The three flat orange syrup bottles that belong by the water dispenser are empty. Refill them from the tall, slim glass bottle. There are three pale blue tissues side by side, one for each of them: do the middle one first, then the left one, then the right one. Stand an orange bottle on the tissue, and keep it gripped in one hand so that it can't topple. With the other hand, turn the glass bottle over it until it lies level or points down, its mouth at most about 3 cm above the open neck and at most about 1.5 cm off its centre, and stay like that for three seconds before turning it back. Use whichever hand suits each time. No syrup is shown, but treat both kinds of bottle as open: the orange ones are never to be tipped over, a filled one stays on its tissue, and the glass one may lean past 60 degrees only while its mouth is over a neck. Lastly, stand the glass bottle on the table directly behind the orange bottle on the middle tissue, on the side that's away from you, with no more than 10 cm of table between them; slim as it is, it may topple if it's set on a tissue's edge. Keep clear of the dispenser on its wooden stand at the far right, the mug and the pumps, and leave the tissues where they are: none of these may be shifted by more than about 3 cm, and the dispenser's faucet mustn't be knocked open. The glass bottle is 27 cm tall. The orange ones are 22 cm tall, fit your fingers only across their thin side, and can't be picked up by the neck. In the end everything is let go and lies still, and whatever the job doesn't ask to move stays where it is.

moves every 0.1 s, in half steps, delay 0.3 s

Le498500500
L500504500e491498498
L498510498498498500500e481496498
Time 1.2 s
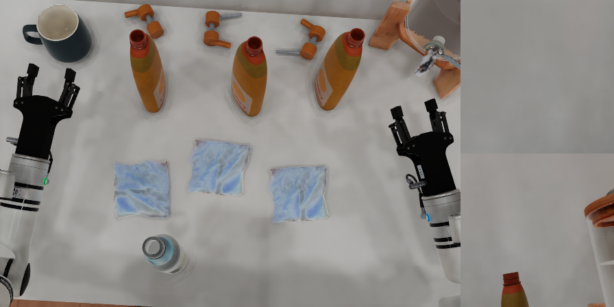C574 R578672321475485596595516527060e576639227 L431675336517485597597486481060e428639235

L496514499496496501500e470494493
L495514497494496501500e460492491
L501510496494496501500e445488490
L505508493492498502500e436484486
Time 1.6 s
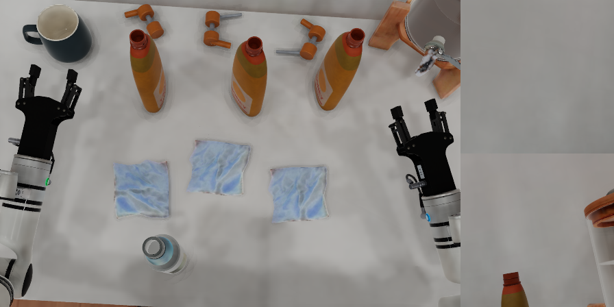C574 R578672321475485596595516527060e576639227 L432676336517486598597486481060e426639235

L500502492494498501500e446484486
L504498489494500503500e457486486
L514494489494502503500e457484486
L512488488494502503500e459484486
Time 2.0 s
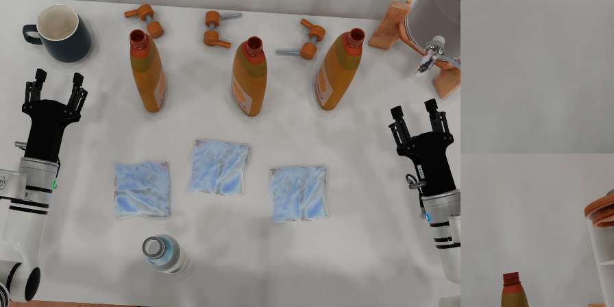C574 R578672321475485596595516527060e576639227 L433677335515490598598487484060e418637233

L512486488e465484486
L510486488496502501500e471486489
L509490492e478490490
L503494495e487494494
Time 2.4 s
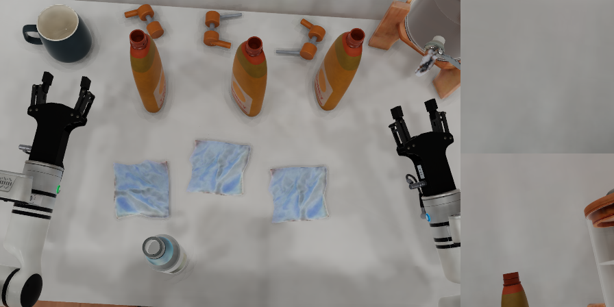C574 R578672321475485596595516527060e576639227 L437675333517493598598489483060e410634230

Le495498497
hold
L496502499
hold
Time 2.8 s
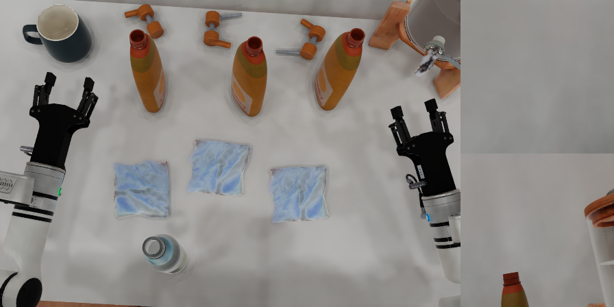C574 R578672321475485596595516527060e576640226 L439673331518495598598489482060e407633229

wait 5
R490498500495502497500 L503502485498506502500
R481498498491504496500 L508502468499510504500
R453506491482506491500 L511500441499518506500
R437512492475508488500 L514498422500522508500
R435508492473516487500e480490345 L511500400498528511500e454474440
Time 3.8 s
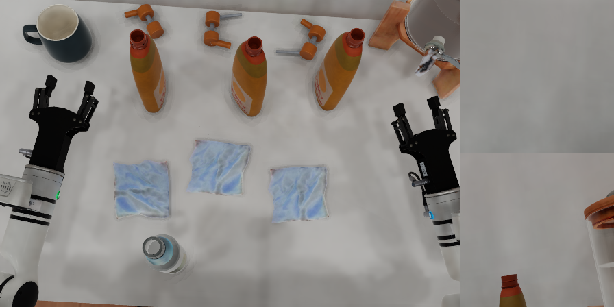C574 R578671322476487596595515526060e571641222 L440674329520496598597489479060e405632227

R417514492471518487500e478482366 L517500385498534511500e455468433
R424524496473516487500e482484416 L516508373496536511500
R460530506477514488500 L519504374496536511500
R489526518486510490500 L519500378498536511500
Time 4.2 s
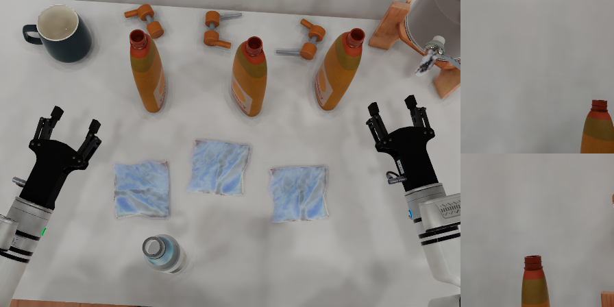C574 R565672322478503597597506522060e562643204 L444674312538498592592494462060e397627220

R482510524495502495500 L521498378500536508500e479472463
R493506518 L522500380499536506500e485478462
R493500507 L525506377497538507500
L529502395497534505500
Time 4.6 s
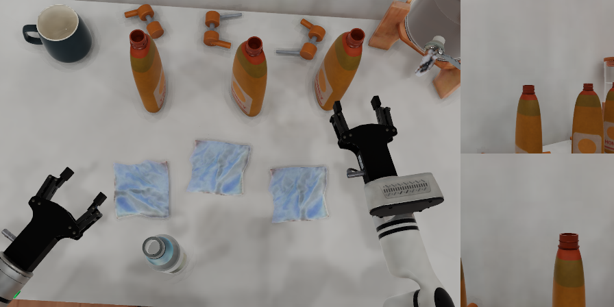C574 R556676324485517597599501515060e560642195 L449675286562504579579499438060e390620213

Re516498499 L530500413499530504500
Re520498498 L535502436500524502500e498496480
L540502456500520502500e502500479
L542506474498512502500
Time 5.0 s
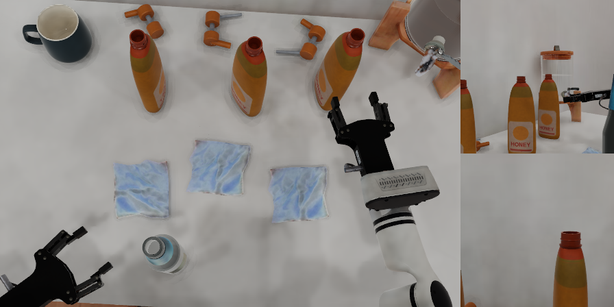C574 R555677326485518597599500515060e561642196 L455676262579508560561500421060e388617209

L538502495
L519500504
L509498502
L504498501
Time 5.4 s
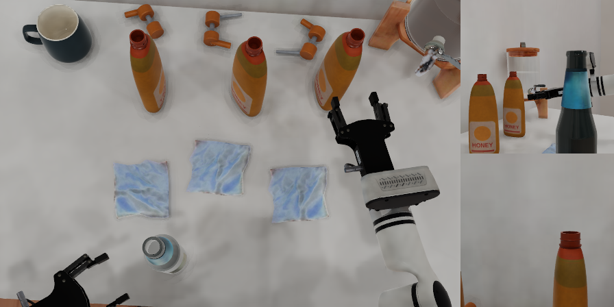C574 R556677326486518597599500515060e563642196 L463676254586510551551500414060e388616207

L504498501
L502498502
L502498502
L502498502
L502498502
L502498502
L502496502
L504496501
L504498501
L502498502
hold
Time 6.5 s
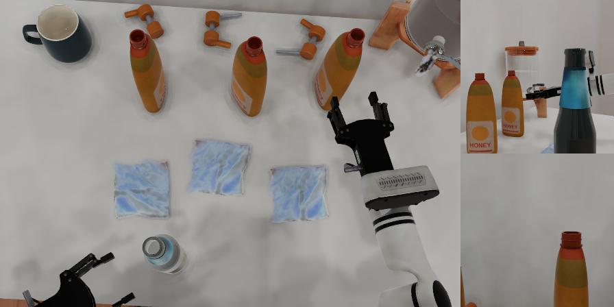C574 R555677326485518597599500515060e563642197 L464676254586510551551500414060e388617207

hold
R497502517 L516500509
R496506531 L532502516
R493508546 L546502526
R490506555 L550502529
R486504556 L548500529e518522486
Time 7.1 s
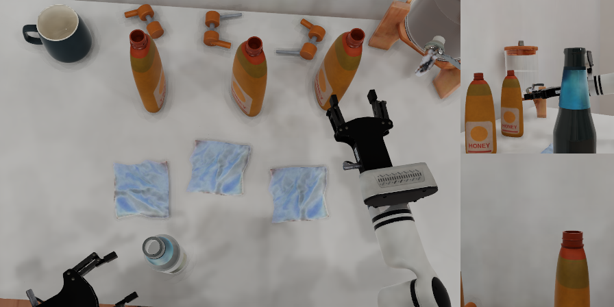C574 R555677328485518597599500515060e563642199 L466677255586510550551500414060e388617207

R487504551 L546500528e519522482
R488504545 L543504514
R491500538 L538502515
R492498524 L523500512
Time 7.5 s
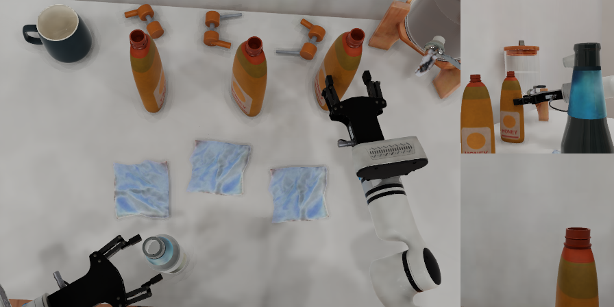C574 R554680339486518597599500515060e562644209 L476678262586510551551501414060e390620207

R496498509500500500460 L510496508502502498460
R500502502500502500460 L503496504502500500460e505504493
R500502500500500500460 L502498502500500500460e504504489
R500500500500500502460 L504498497500500498461
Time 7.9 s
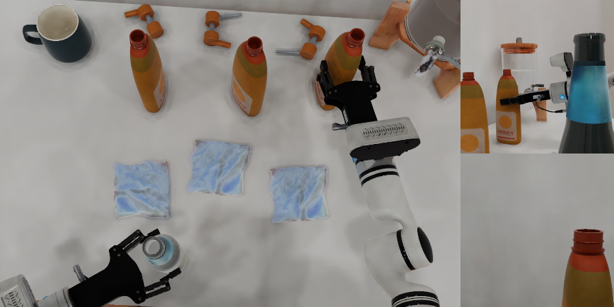C574 R553680344485518597599500515048e563644215 L481678263586509550550500414048e392623207

R500500500500500502460 L504498499500500498461
R500500500500500502460 L504498499500500498461
R500492500 L502488500
R502482500 L502480500
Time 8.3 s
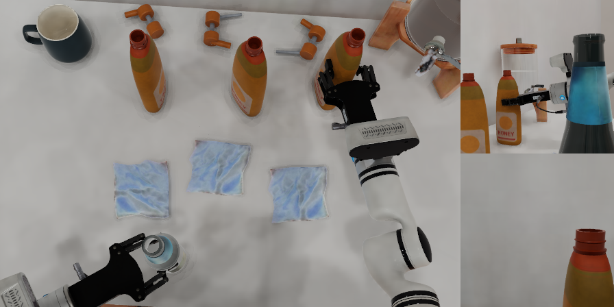C574 R553680344485518597599500515041e563644215 L481678264586510550550501414039e392623206

R502470500 L502466500
R506466499 L500456502
R506480497 L498468502
R507496497 L498486502
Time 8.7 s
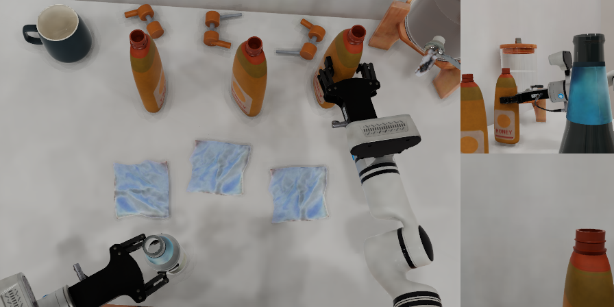C574 R552677345485517597599500515041e564644214 L481676263586510550550500413039e392621205

R504502497 L500494502
L502490502
L502490502
L500492502
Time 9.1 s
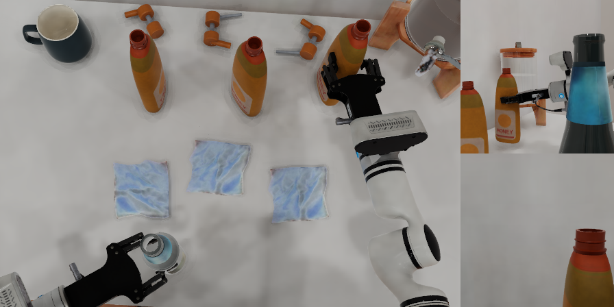C574 R553674344485518597599500515041e566643213 L481673263586510550550500413039e389619204

L501492504
L503490504
L503490504
L502490502
L502490502
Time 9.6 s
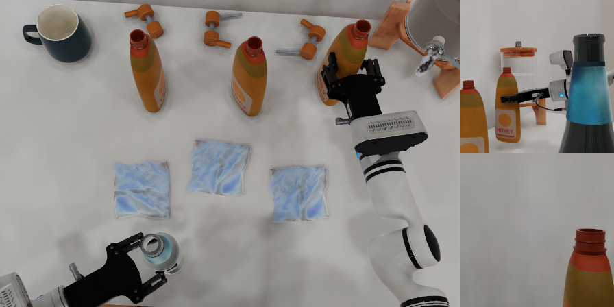C574 R553674344485517597599500515041e566643213 L481673263586510550550500414039e389619204

L502490502
L503490504
L503490504
L502490502
L502490502
L502490502
L503490504
L503490504
L502490502
L502490502
L502490502
L502492502
L500492502
L500494502
L500496502
L500496502
R495486493 L499486506500500502490
R491472485500498498490 L498474511498500502490
R477472466500494498490 L490476524492500510490
R471478446498492498490 L486484533489500514490
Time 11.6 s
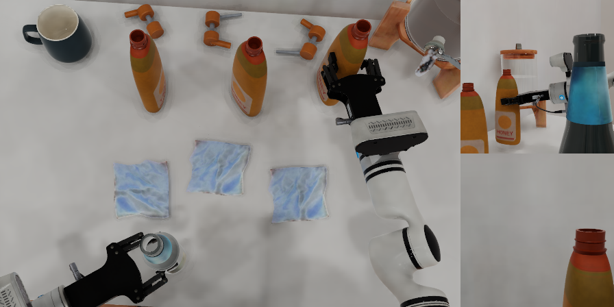C574 R552673344485517597599500515041e567643212 L481672264586510550550500413039e389618205

R453486424498488498490 L484490542487500519490
R442494411498484498490 L484500542486500521490
R429504408498482498490 L484502542486502521490
R421506409497482496490 L486504541484502521490
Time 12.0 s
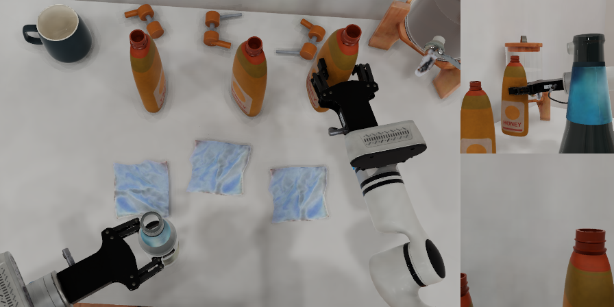C574 R543665334478516596597500522041e570641203 L479668270584521549551498414039e384609208

R409508420498482498490 L488504541486502521490
R402512433498482500490 L487504539486502521490
R399516450500482500490 L490504532487502519490
R397516461502482502490 L495500527489502518490
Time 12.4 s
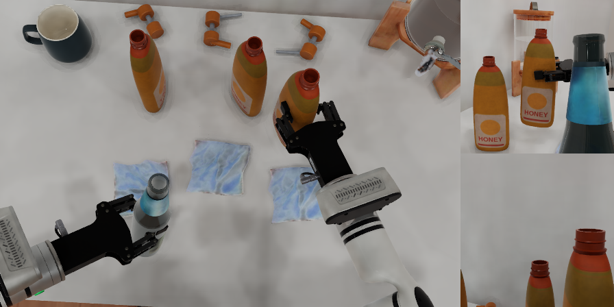C574 R528665317466518592594499535041e570639192 L477669277581537546551495414039e380600216

R415524473500486502490 L498500519490500514490
R429528481500490502490 L501498514494500511490
R457538490500494500490 L499500506497500505490
R472542493e478506514 L501498504
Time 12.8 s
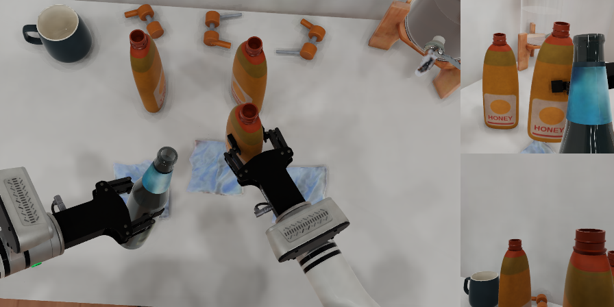C574 R507669307454518587588499547041e564639188 L475670283576551541551492415039e379592226

R492536500
R496526501
R496510503
R498502502
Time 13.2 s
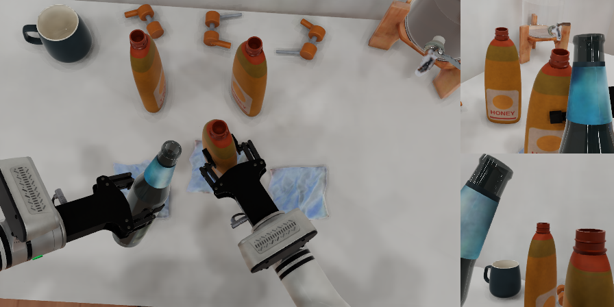C574 R499677305451518585586498550041e558640189 L475670284574555540552492415039e380590229

hold
hold
hold
hold
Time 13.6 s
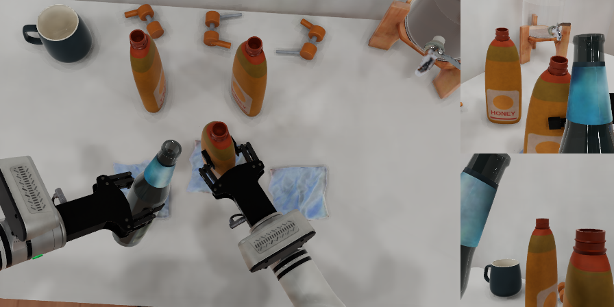C574 R499679305451517585587500550041e559640191 L475670284574554540552492415039e380589230

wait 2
R500504500 L502500502497500505490
R500506500 L505500503494500509490
R500506500 L507498505487502517490
R502506500 L507498507484502521490
R502506500 L511490516483504530490
R502506500 L513490516478504535490
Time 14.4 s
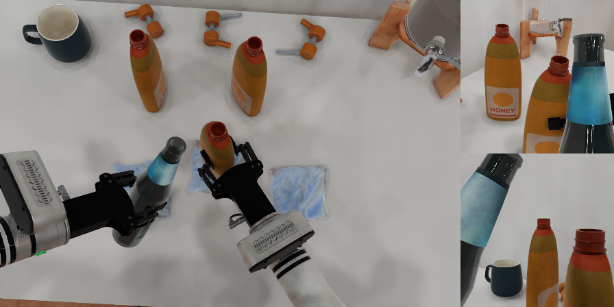C574 R499679305450517585586499550041e559640191 L476670284571559537553490415039e381586234

R502506500 L514478522478504535490
R502506500 L515472524478504535490
R502506500 L504470511472498536490e573440541
R502506500 L498468492463498540490e564464537
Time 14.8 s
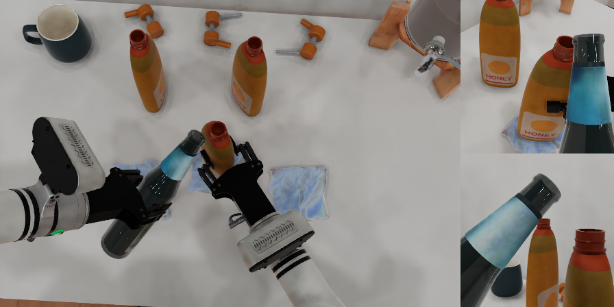C574 R499679305450517585586499550041e559641192 L478670285556580523553487416039e394569253

R502506500 L501460475459500539490e564480537
R502506500 L495462474464500535490
R502506500 L482466483468502537490
R502504498 L491460485470502534490
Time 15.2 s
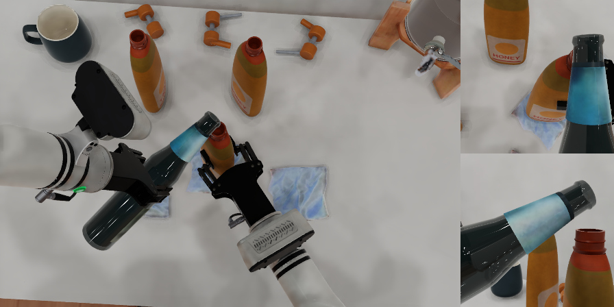C574 R499679305450517585586500550041e559641192 L478664288537592510557486419039e407558261

R502504498 L495460487473502532490e582516537
R502506500 L495464487473502532490e586526532
R502506500 L492474489477502527490
R502504498 L496476489480502522490
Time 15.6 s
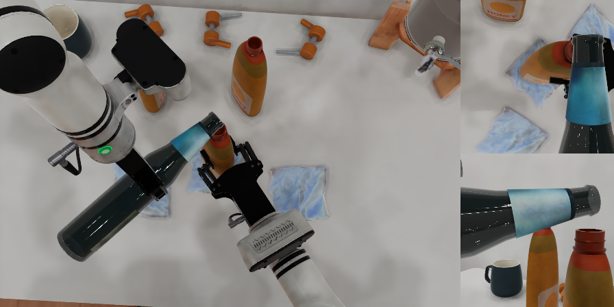C574 R499679305450517585586500550041e559641192 L476656286514598489562482423039e422557268

R502504498 L498480490485502517490
R502506500 L498484492489502514490
R502506500 L497492493493502507490
R502504498 L495498493e503512504
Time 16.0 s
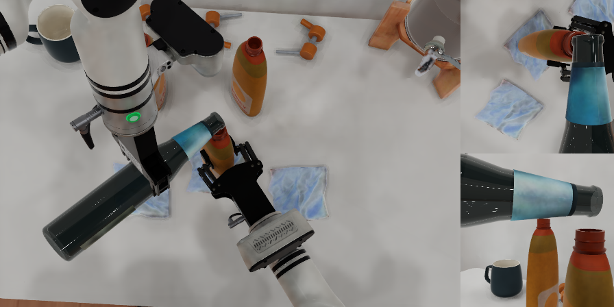C574 R499679305451517585586500550041e559641192 L476649285497597474564482426039e437561273

R502504498 L493500493e496510503
R502506500 L487502494
R502506500 L487500494
R502504498 L489500494
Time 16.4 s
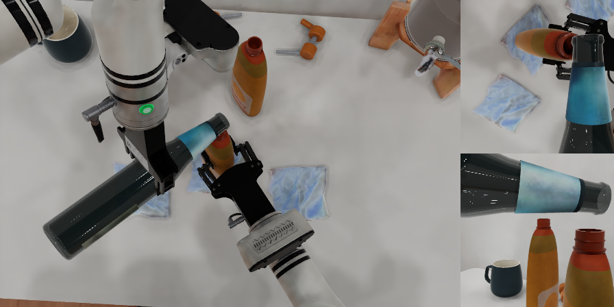C574 R498679305451517585586500550041e559641192 L477648285495596473564482425039e442562273

R502504498 L489500494
R502506498 L489500496
R502506498 L491500498
R502504500 L491500498
R502504500 L489500496
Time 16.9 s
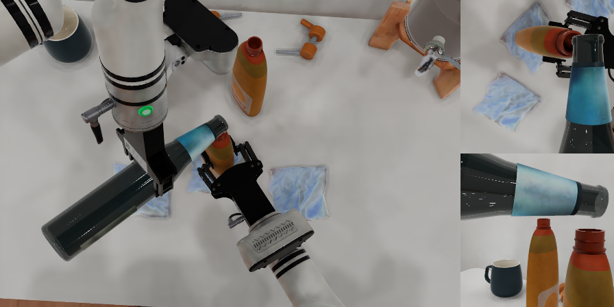C574 R498679305451517585586500550041e559641192 L477649285495596472564482425039e441563273

R502506498 L489498496
R502506498 L489498496
R502504500 L489498498
R502504500 L491498498
R502506498 L491500496
R502506498 L491500496
R502504500 L491500496
R502504500 L491498498
R502506498 L491498498
R502506498 L491500498
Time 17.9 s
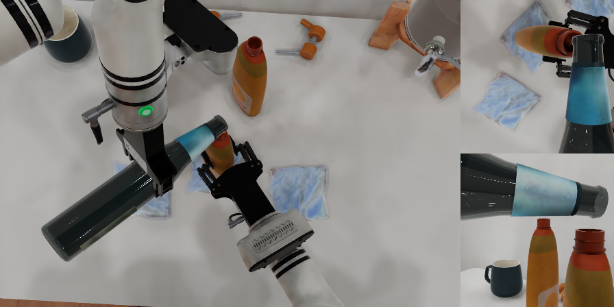C574 R498679305451517585586500550041e559641192 L477649284495596472564482425039e441563273

R502504498 L491500496
R502504500 L491498496
R502506500 L491500498
R502506498 L491500498
R502504498 L491498498
R502504498 L491498496
R504506497 L491500496
R504506497 L491500496
R502504500 L491500496
R502506500 L491498496
R502506498 L491498498
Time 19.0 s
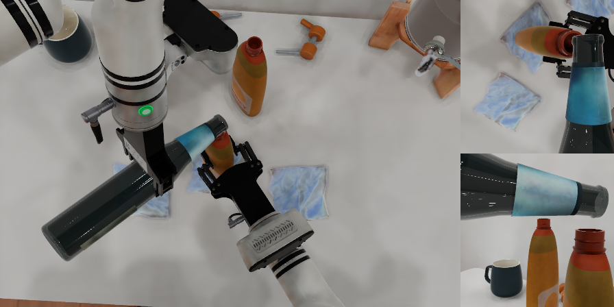C574 R498679305451517585586500550041e559641192 L477649285495596472564482425039e441563273

R502506498 L491498498
R504504499 L491500496
R504504499 L491500496
R502506498 L491498498
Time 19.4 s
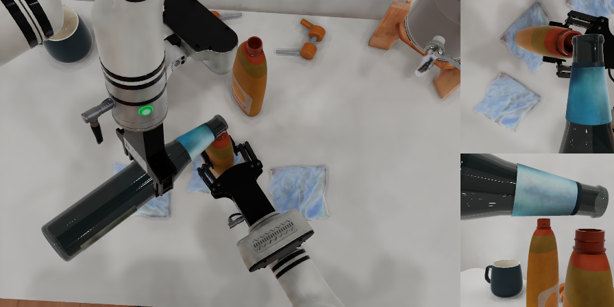C574 R498679305451517585586500550041e559641192 L477649285495596472564482426039e441563273

R502506498 L491498498
R502506500 L491500498
R502504500 L491500496
R502506498 L491500496
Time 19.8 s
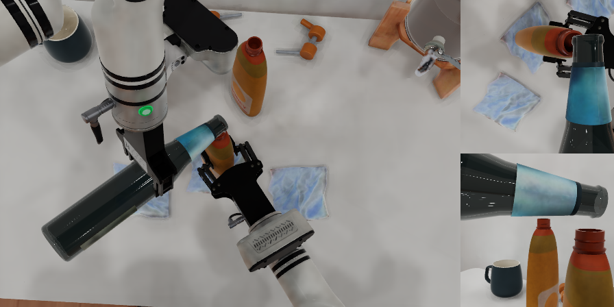C574 R498679305450517585586500550041e559641192 L477649285495596472564482426039e441563273

R502506498 L491498496
R502504500 L491498498
R504504499 L491498498
R502506498 L491498498
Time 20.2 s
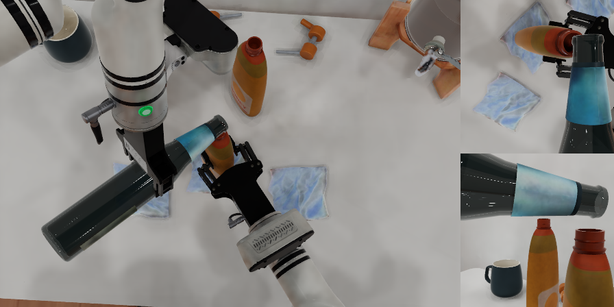C574 R498679305450517585586500550041e559641192 L477649284495596472564482425039e441563273

R502506498 L491500496
R502504500 L491500496
R502504500 L491500496
R502506498 L491498496
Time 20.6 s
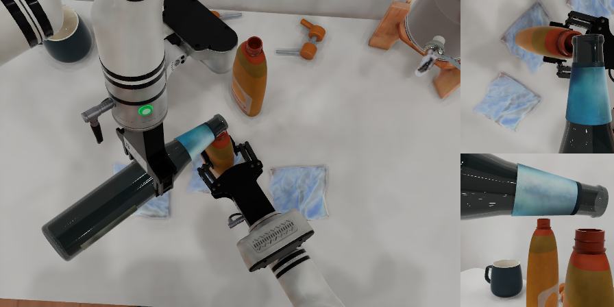C574 R498679305450517585586500550041e559641192 L477649285495596472564482426039e441563273

R502506498 L491498498
R502504500 L491498498
R502504500 L491500498
R502506498 L491500496
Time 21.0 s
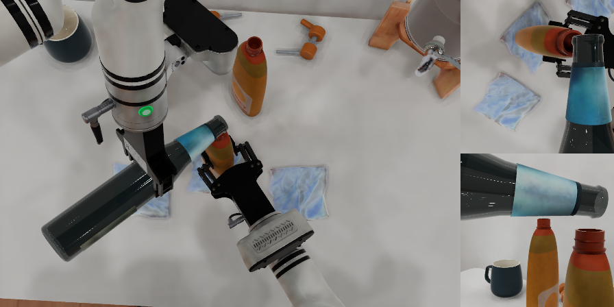C574 R498679305451517585586500550041e559641192 L477649284495596472564482425039e442563273

R504506497 L491500496
R502504500 L491500496
R502504500 L491498498
R502506498 L491498498
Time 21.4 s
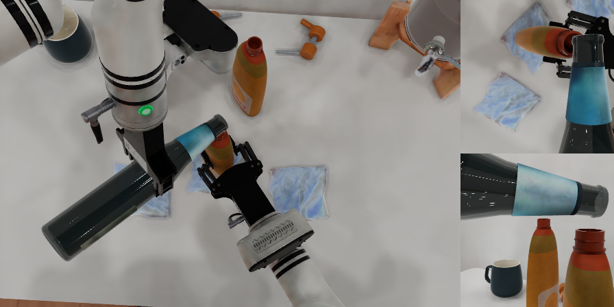C574 R498679305451517585586500550041e559641192 L477649284495596472564482425039e442563273

R504506497 L491500498
R502504500 L491500496
R502504500 L491500496
R502506498 L491506496502500500490
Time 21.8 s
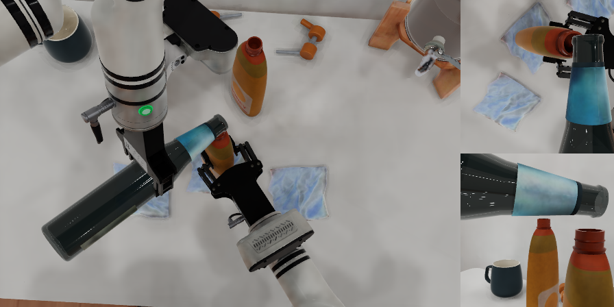C574 R498679305451517585586500550041e559641192 L477649285495596472564482426039e441563273

R504506497 L489512496505500495490
R502504500 L487520498511500486490
R502504500 L488528500519498480490
R502506498 L489536504523498473490
R504506497 L489540508527500468490
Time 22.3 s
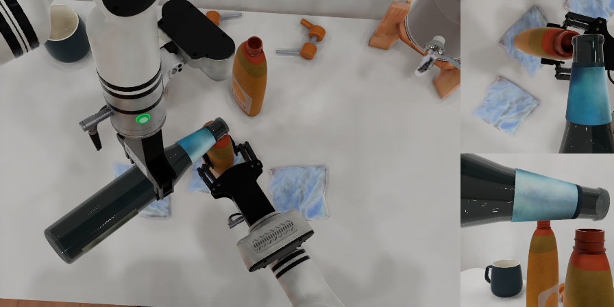C574 R498679305451517585586500550041e559641192 L477651284498597475563482424039e436562273

R502504500 L492542510528498468490
R502504500 L496540511528496468490
R502506498 L498538511528498468490
R504506497 L498538511528498468490
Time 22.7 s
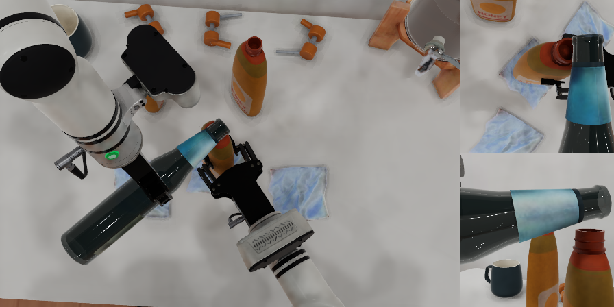C574 R498679305451517585586500550041e559641192 L478658284519598492559483421039e417562268

R502504500 L497532507528498466490
R502504500 L494524503528500466490e421558438
R502506498498500498520 L487518494527500468490e421568426
R504506497498500498520 L479520488525498471490
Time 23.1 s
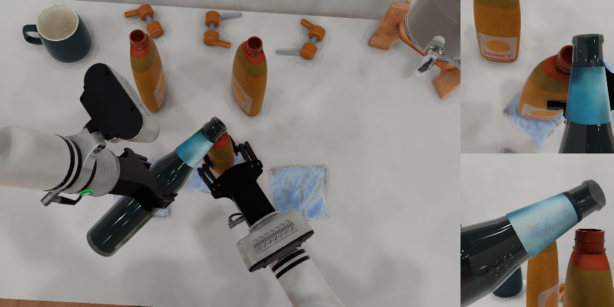C574 R498679305451517585586500550041e559641192 L479666287542590513555486418039e400566259

R504504499498500500517 L474516483521498473490
R500494500502498502505 L477510484518498476490
R506490489 L469508486516496479490
R516490477 L462506485517496481490
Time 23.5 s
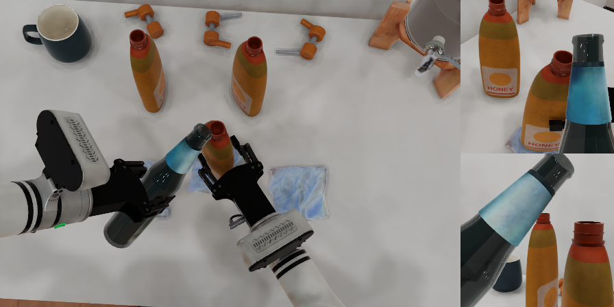C574 R499681305451519585587500550057e559640191 L478669286562573529552490415039e386578245

R525486459 L458502484517498481490
R532486445 L458498484519500480490
R539484450498500500500 L456498482519500480490
R543486459 L457498478516500479490e488540447
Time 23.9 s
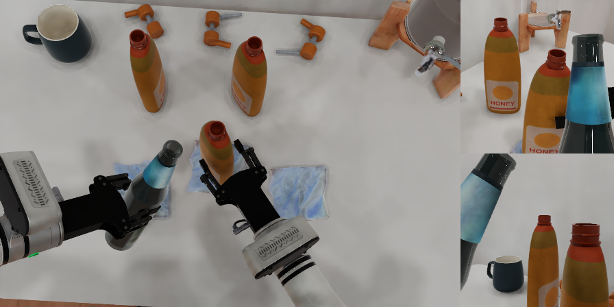C574 R501680301450518585586499551059e562639189 L472670283572558538551492414039e381583234

R548482483495500497500 L459498475516500479490e491550443
R551480498493498495500 L456504470517500481490
R553474520493498495500 L454504470516500479490
R556478536493498493500e576488534 L456498472516500479490
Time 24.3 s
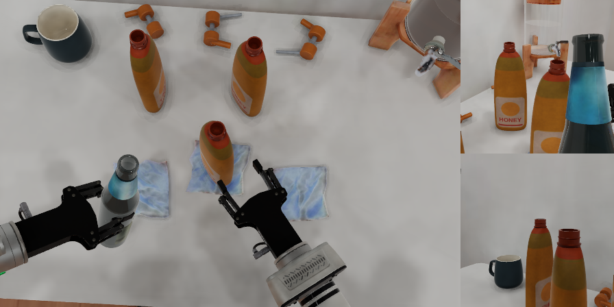C574 R508677293450519584586500551059e568635182 L463669280579541545550496414039e379588227

R545478556492496491500 L460498471516500479490e514568457
R536480569492496491500 L460498473514500479490e522574455
R520482582492498491500 L470502473511500484490
R509486590492498491500 L482502479508500488490
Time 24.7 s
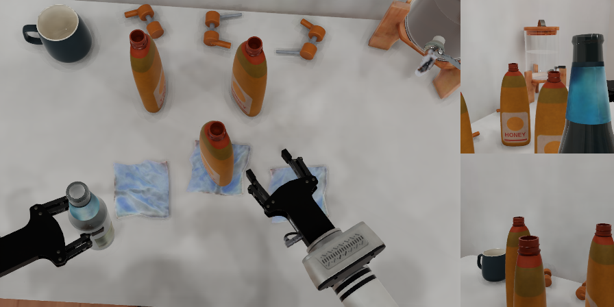C574 R521673300451528582586501551059e584632189 L452668275584521549550501413039e380600219

R495488580495498495500 L492498491505500493490
R489492569497498496500e528484605
R485496550e518484582 Le504510481
R487494539506494489500 Le504510479
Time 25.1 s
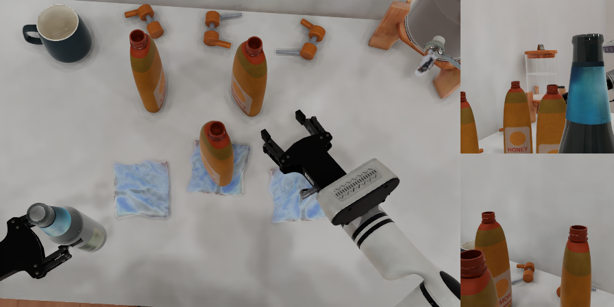C574 R524672314452535580586501551059e594631205 L447669272586512550550502414039e383609215

R489496516 L501508494
R493494503 L501506496
R496498499
R493496497
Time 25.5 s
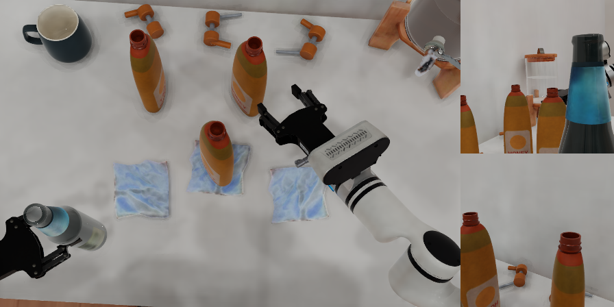C574 R523672324453538580586499551059e597629220 L447668271586511550550502413039e384611213

R493496497
R493496497
R493496497
R493496497
R493496497
R493496497
R496496499
R496496499
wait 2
